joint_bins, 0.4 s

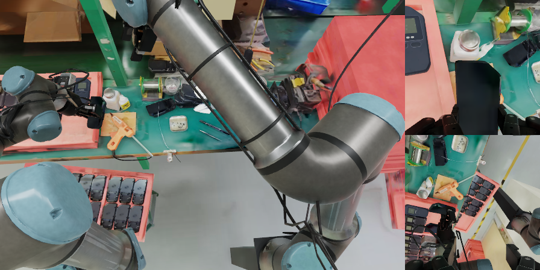R joints -51 -116 -45 -107 120 -69, 512 106 505, -30 41 -86, -92 -35 16, 72. L joints -66 -100 -119 -53 70 -143, 524 298 141, 12 -33 -94, -23 -93 30, 53. Camera 69 -2 1035, 37 -8 -92, -8 -100 5

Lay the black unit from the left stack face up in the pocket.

128 128 128 128 128 128 211 127 123 137 127 164 107 37
